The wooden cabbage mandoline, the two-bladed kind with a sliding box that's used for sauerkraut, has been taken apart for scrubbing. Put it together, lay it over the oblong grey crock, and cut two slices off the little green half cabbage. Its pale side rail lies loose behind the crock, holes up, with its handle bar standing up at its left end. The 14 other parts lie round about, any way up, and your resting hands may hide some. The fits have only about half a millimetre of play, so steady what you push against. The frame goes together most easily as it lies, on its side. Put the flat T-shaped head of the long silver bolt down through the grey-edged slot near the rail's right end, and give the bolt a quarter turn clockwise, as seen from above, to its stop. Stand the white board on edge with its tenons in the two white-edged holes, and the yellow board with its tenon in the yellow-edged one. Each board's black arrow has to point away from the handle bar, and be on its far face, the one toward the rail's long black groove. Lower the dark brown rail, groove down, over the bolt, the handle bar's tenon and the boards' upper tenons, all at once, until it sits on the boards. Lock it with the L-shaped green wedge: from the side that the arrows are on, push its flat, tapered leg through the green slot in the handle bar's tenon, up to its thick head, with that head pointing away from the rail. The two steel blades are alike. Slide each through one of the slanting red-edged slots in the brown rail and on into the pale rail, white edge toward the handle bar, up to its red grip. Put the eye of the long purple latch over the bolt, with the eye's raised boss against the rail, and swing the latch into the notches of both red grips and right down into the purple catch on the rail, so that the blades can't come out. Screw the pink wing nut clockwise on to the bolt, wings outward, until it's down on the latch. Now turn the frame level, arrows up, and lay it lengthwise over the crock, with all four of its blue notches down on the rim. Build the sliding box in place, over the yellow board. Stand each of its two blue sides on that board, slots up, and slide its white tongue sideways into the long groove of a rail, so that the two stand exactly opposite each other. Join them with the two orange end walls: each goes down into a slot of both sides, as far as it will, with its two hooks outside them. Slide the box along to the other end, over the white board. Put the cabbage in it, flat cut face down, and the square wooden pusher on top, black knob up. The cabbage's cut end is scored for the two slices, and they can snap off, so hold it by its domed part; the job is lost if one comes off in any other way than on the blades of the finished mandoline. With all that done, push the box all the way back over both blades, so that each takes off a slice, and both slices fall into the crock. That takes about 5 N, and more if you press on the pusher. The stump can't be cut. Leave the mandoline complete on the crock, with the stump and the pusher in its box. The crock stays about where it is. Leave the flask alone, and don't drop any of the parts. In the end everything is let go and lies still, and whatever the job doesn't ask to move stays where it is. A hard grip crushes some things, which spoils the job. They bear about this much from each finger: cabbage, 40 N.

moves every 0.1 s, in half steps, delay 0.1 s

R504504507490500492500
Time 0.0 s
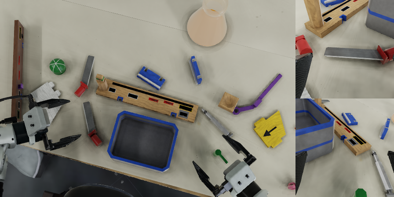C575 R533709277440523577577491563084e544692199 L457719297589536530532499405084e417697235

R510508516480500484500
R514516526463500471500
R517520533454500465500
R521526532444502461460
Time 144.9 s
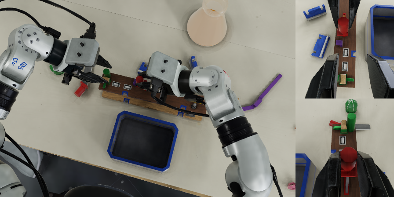C575 R495696313417552521525502597015e544668259 L480687313574564482476499403028e426663277

R505522497
R503518497
R503516497
R503518497
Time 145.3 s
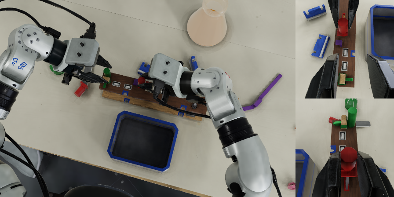C575 R495698313417552521526502597015e544669259 L480687313574564482476499403028e426663277

R503518497
R502516498
R502514498
R502514498501498496490
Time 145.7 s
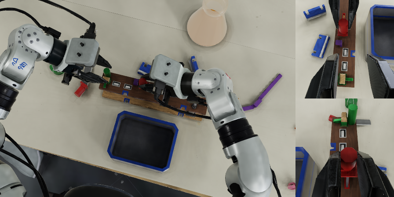C575 R496699312417552521526502597015e544669259 L480687313574564482476499403028e426663277

R502514498
R502514498
R502514498498500498490
R502514498
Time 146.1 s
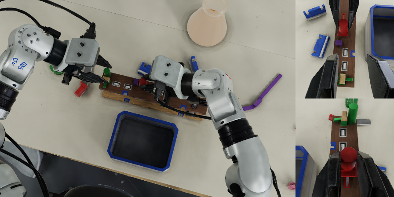C575 R496699312417552521525501597015e544669259 L480687313574564482476499403028e426663277

R502514498
R502514498500500500490
R502512498
R502510498500500502490
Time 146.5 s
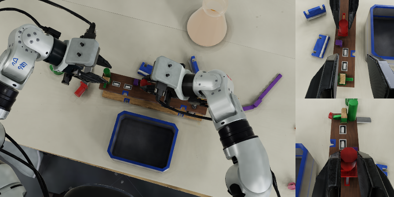C575 R497701312417552521526502597015e545670258 L480687313574564482476499403028e426663277

R500506500502502502490
hold
hold
hold
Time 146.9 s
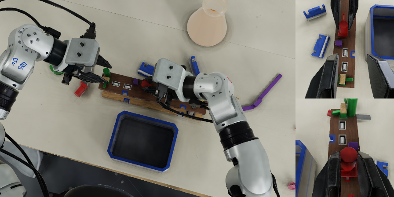C575 R497702312417551522527501596015e545671258 L480687313574564482476499403028e426663277

hold
R500502498
R504504499501498504490
R506506501
R509508502499498504490
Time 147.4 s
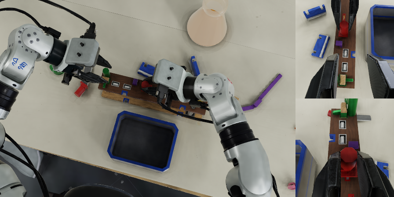C575 R497703312416550522526501597015e545671258 L480687313574564482476499403028e426663277

R505506503
R502504502
hold
hold
